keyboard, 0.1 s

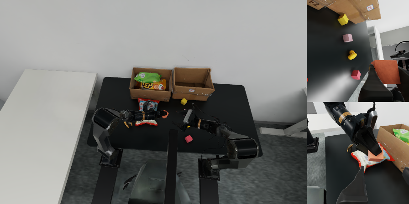R 162 895 414, -83 37 43, 45 -3 89, 71. L 87 922 451, 91 34 24, 39 -89 -22, 34. Camera 1110, 2 86 50, 100 -2 0

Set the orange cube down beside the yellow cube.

R> x1 L> d1 x34
